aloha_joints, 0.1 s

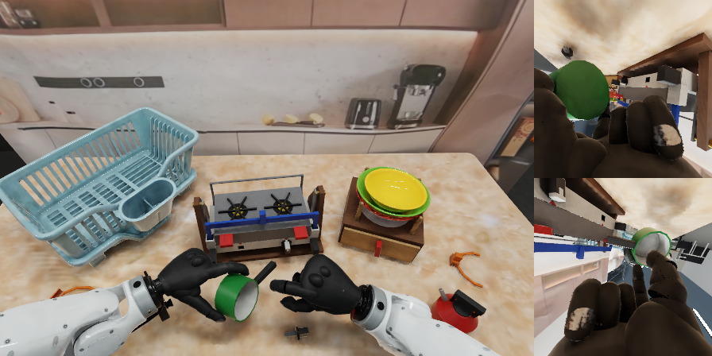R joints -80 -49 40 -80 -80 -22 -62, 326 -24 130, -10 85 -51, -50 -49 -71, 24, tips -4 -135 184, -6 -164 184, -10 -140 106, 3 -137 95, 18 -130 87. L joints 57 -32 -6 -92 36 -11 38, 347 81 91, -27 -78 -56, 88 -43 17, 76, tips -32 105 187, -27 202 187, -15 141 92, 4 140 85, 17 139 82. Camera 92 -13 692, 70 2 -71, 2 -100 -1
[0.991, -0.563, -0.099, -1.613, 0.635, -0.187, 0.660, 0.81, -0.032, 0.105, 0.187, -0.027, 0.202, 0.187, -0.015, 0.141, 0.092, 0.004, 0.140, 0.085, 0.017, 0.139, 0.082, -1.394, -0.859, 0.693, -1.391, -1.401, -0.386, -1.088, 0.26, -0.004, -0.135, 0.184, -0.006, -0.164, 0.184, -0.010, -0.140, 0.106, 0.003, -0.137, 0.095, 0.018, -0.130, 0.087]

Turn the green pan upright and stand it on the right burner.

[1.008, -0.577, -0.107, -1.574, 0.534, -0.265, 0.663, 0.66, -0.032, 0.105, 0.187, -0.028, 0.202, 0.187, -0.015, 0.141, 0.092, 0.004, 0.140, 0.085, 0.017, 0.139, 0.081, -1.425, -0.896, 0.692, -1.391, -1.358, -0.400, -1.070, 0.32, -0.003, -0.136, 0.183, -0.006, -0.163, 0.183, -0.010, -0.140, 0.106, 0.003, -0.137, 0.095, 0.018, -0.130, 0.087]
